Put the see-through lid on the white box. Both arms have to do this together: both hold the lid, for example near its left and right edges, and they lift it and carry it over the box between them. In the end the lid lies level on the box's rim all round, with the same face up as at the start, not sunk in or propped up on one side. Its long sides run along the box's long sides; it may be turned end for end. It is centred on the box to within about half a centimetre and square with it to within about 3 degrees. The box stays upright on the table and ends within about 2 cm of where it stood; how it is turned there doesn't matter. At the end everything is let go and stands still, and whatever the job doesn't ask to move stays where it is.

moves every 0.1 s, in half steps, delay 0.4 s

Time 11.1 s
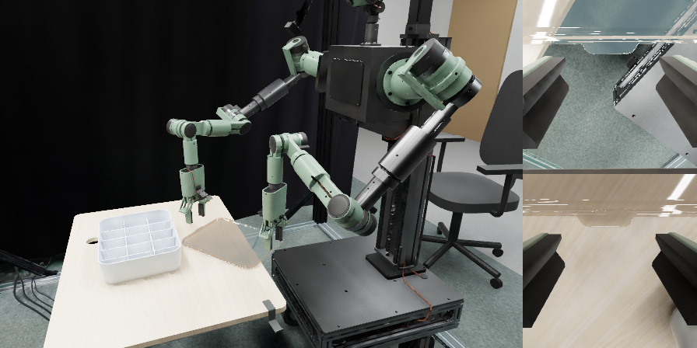C520 R440660560501600500446500416056e482584625 L511660515500600501554500584055e551597452 E500550

R499520502 L500520500
R500518500502498501500 L501516498
R500514500 L503514499
R502512501 L500512500
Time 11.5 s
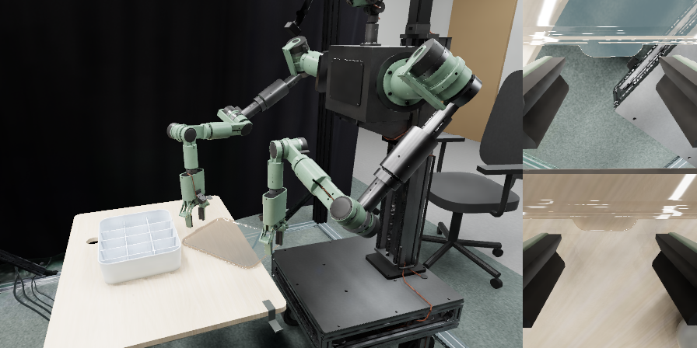C520 R440663560501600499446500416056e483585624 L512663515500600501554500584055e552598452 E500550

R501512498 L497512501
R501508498 L497508501
R503502497 L495502503
R508500496 L492500504
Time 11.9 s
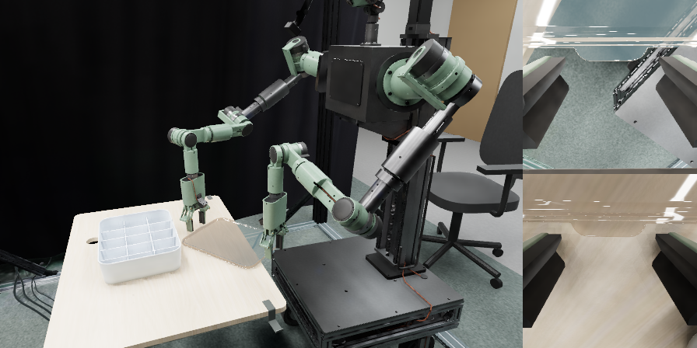C520 R441668560501600500446501416056e484585624 L512667514500600501554500584055e554599452 E500550

R508500494e515508492 L492500504
R508502496e515506492 L494500505
R508502496 L494500506
R508500496 L494500506
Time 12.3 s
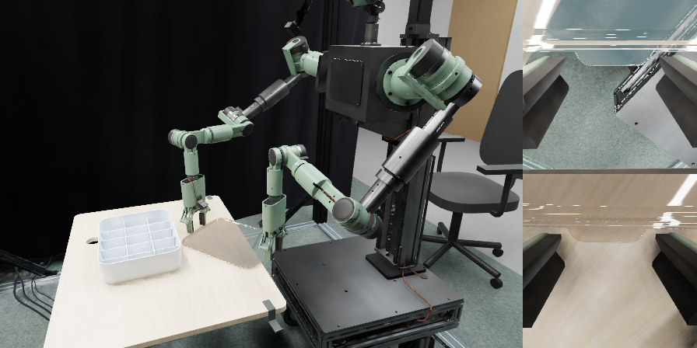C520 R441669560501600500447501415056e484585623 L511669514500600500554500584055e554599452 E500550

R508500496 L492500504
R509500497 L492500504
R510500495 L494500506
R508498496499500497495 L494496505500500500495
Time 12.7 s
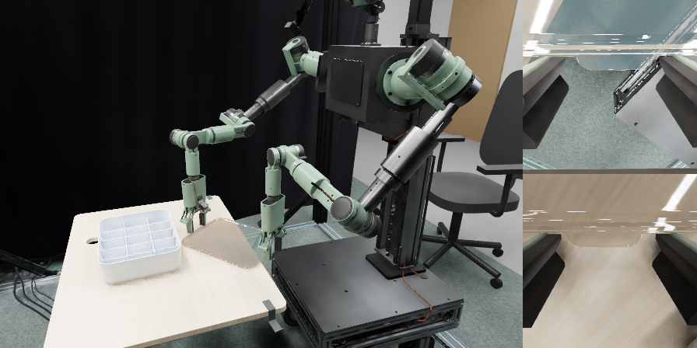C520 R441669559500600501446500416056e486586622 L511669515501600500554500584055e553598453 E500550

R506494495499500497495 L494492505500500500495
R508496496499500497495 L494494505501500503495
R508500496498500499494 L495498503501500503494
R506500495498500499494 L495500503502500501494
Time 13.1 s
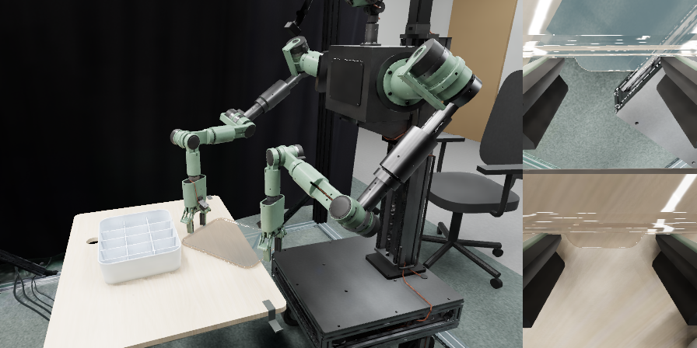C520 R441669559499600501446500416056e486586622 L511670515501600499554500584056e552598454 E500550

R506500495499500497494 L494498505502500501494
R508500496499500497494 L494498505501500503494
R508500496501498498494 L495500503501500503494
R508500496501498498494 L495498503499500502494
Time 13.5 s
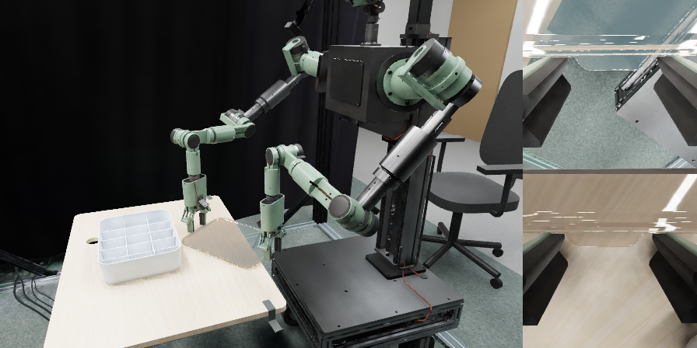C520 R441668559499600501446500416051e486586622 L511669515502600498554500584052e552598454 E500550

R506500495498500499494 L494498505500500500494
R506500495498500499494 L494500505502500501494
R508500496499500497494 L496500505501500503494
R506500495499500497494 L494498505501500503494
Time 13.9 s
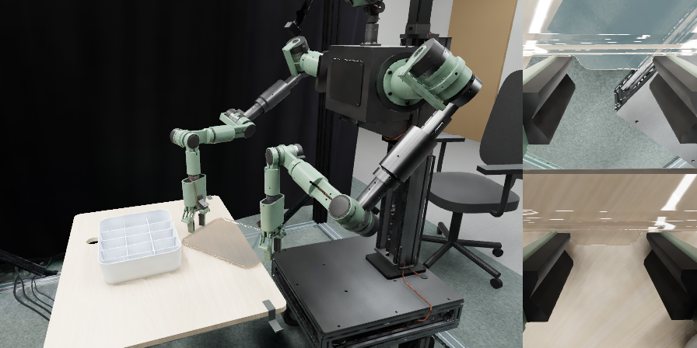C520 R441668560499600501446501416046e486586622 L511669515502600498554500584047e552598454 E500550

R506500494499500497494 L495498503501502503494e494494494
R506500494499500497494 L497498503502502501495
R506500495498500499495 L494498505502500501507
R508500496498500499495 L494500505
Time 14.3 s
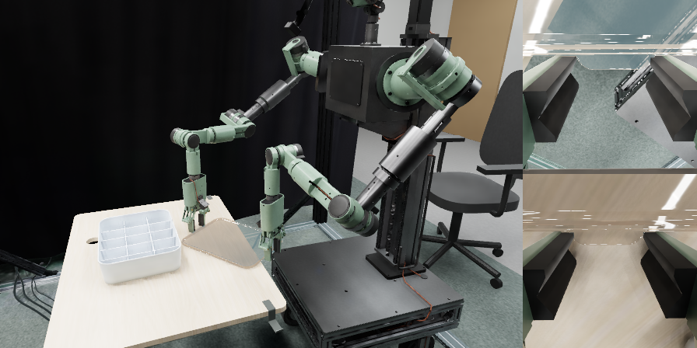C520 R441668560499600501446501416042e486586622 L511669515502600498554500584043e552598454 E500550

R508496496499500497507 L495494503
R506488495 L495486503
R506492495 L495490503
R506498495 L494496505
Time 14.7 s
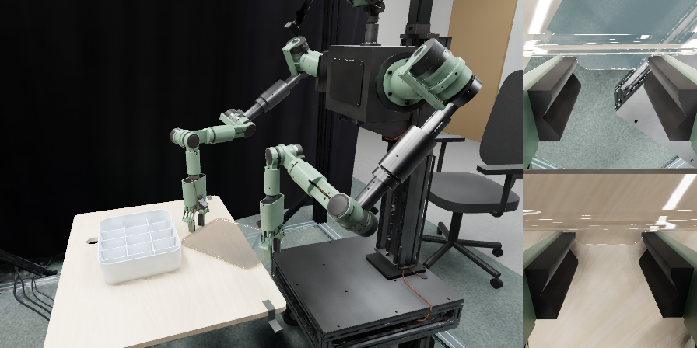C520 R441668560499600501446500416040e486586622 L511669515502600499554500584041e551597453 E500550

R508500494 L494498505
R508500496 L495498503
R506500495 L495500503
R506498495 L495498503
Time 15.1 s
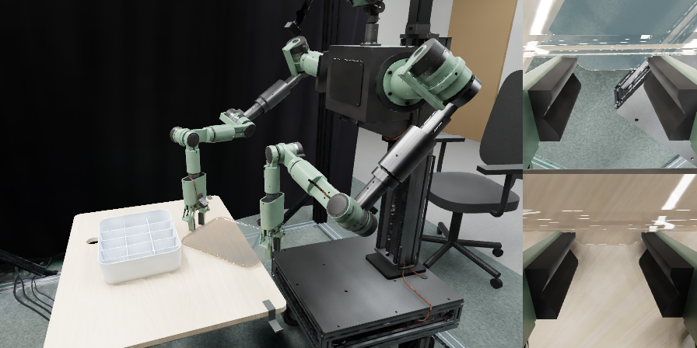C520 R441667560499600501446501416040e486586622 L511668515502600499555500584041e551597453 E500550

R506498495 L494498505
R506500495 L494498505
R506500495 L495498503
R508500496 L495498503
R508500496 L494500505
R506500495 L494500505
R506500495 L495498503
R506500495 L495498503
R509480511498514499500 L476478484501516503500
R512460527498528499500 L457460465501530503500
R516458530499534497500 L445452461501532503500
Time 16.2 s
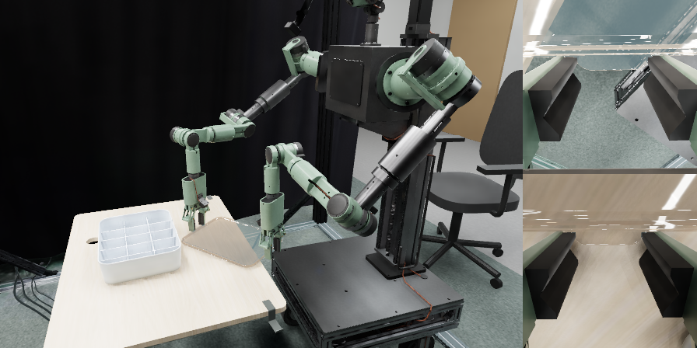C520 R441667560499600501446501416040e486586622 L511668515502600498555500584041e551597453 E500550

R519458527501534498500 L443452463500532500500
R521458526501534498500 L440454464500532500500
R524456522498532499500 L439452468501532503500
R525456521498532499500 L438452472501532503500
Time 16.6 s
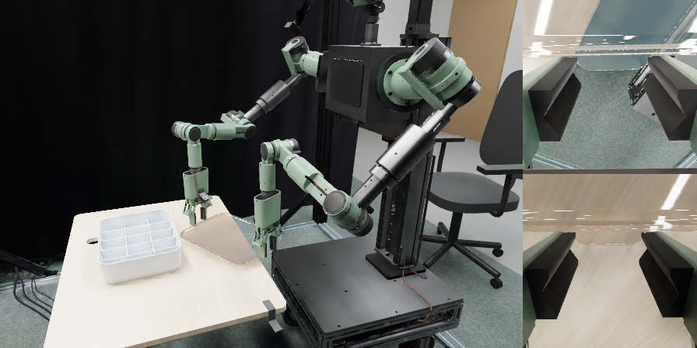C520 R443661563500600501435500424040e486589625 L505663509502600498566500575041e547592449 E500550

R526458519498532499500 L435452475501532503500
R516472509500520500500 L450466484502522501500
R508484501500510500500 L468480494502510501500
R504486499498508499500 L476486497502508501500
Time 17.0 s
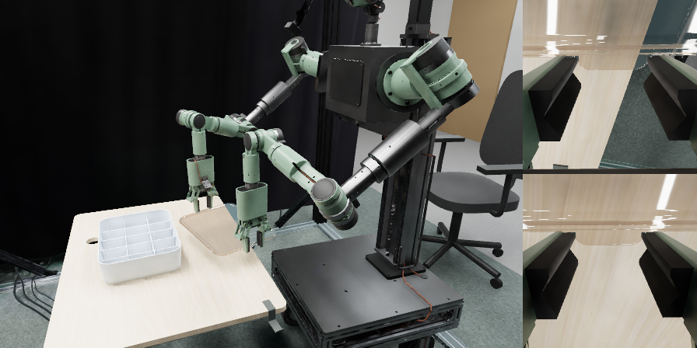C520 R447652570500600501417501444040e488592629 L493653501502600498583500556041e538583443 E500550

R504486499498508499500 L474486496501508503500
R504488499498508499500 L473486498501508503500
R504488499499506497500 L478488497502508501500
R503492497501504498500 L485492500
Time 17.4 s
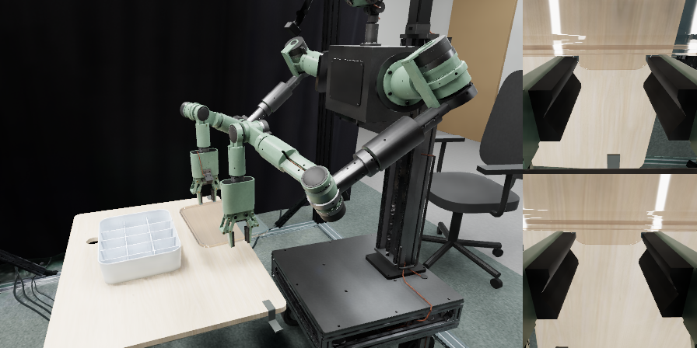C520 R450646573500600501409501458040e489593629 L484647497502600498591500542041e533575442 E500550

R494496494 L485496501
R485500493 L481498500
R486500491 L481498500
R486498491 L483498501
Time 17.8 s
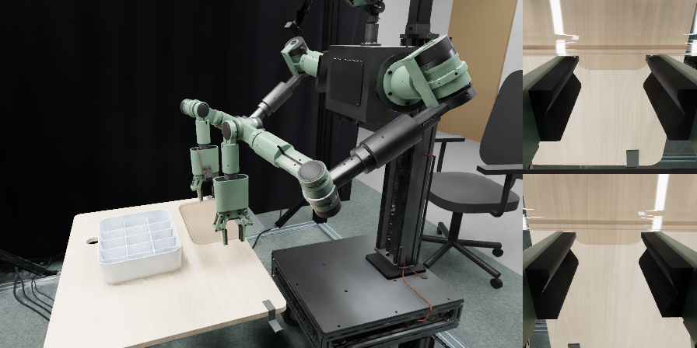C520 R450644573501600501407501463040e489592629 L480645495501600498593500536041e530572442 E500550

R487498494 L485498501
R490498493 L484498503
R490500493 L486500504
R492500493 L489500503
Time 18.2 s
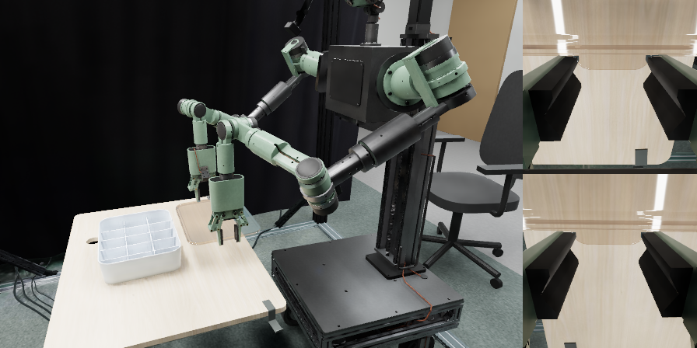C520 R448644572501600502407502464040e488591628 L476644494501600498593500536041e529571442 E500550

R494498494 L489498503
R494498494 L491498503
R494498494 L491500503e499504508
R494498494 L491500503
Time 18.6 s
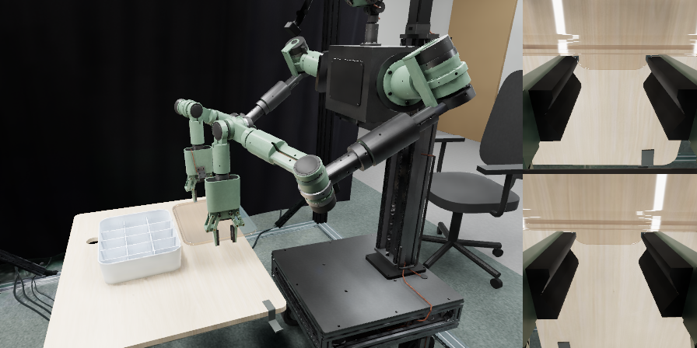C520 R445644572501600502407502464040e486589627 L474644494501600498593500536041e528570443 E500550

R495500494 L492500504
R497500495 L492498504
R497498495 L492498504
R497498495 L494498505
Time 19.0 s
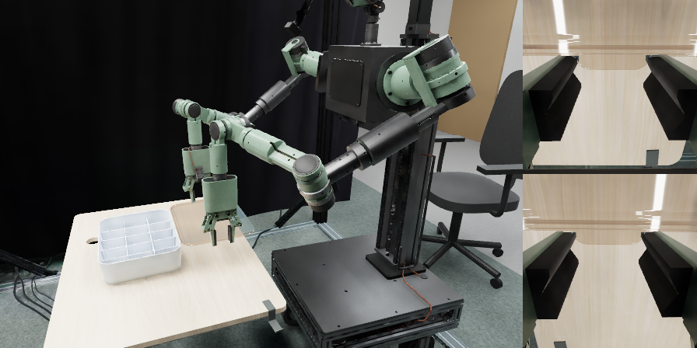C520 R443644571501600502407502464040e485588627 L472644493501600498593500536041e528570444 E500550

R497500495 L494500505
R495500494e506502494 L492500504
R495498494e507502492 L492498504502500501507
R499498496 L494498505
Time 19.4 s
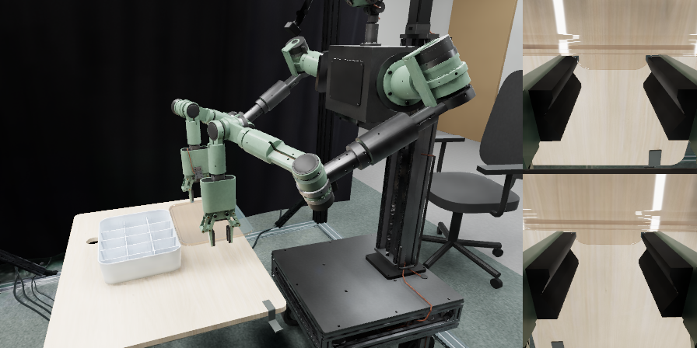C520 R442644571501600502407502464040e485587626 L471644493501600498593500536041e528569445 E500550

R497500495 L494500505
R497500495 L494500505
R497498495 L492498504
R497500495 L492498504
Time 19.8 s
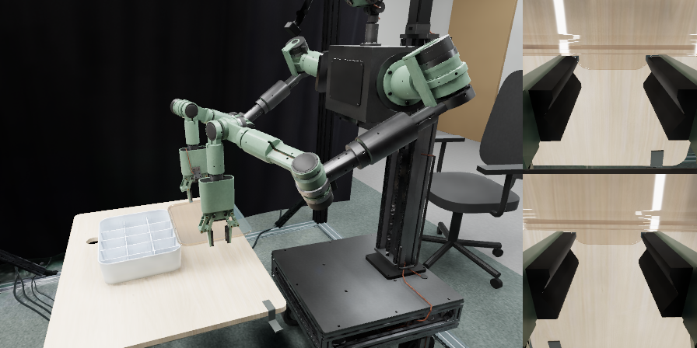C520 R441644571501600502407502464040e485587625 L470644493501600498593500536041e527569445 E500550

R497500495 L496500505
R501498496 L498500506
R501498496 L498498506
R501500496 L499498504
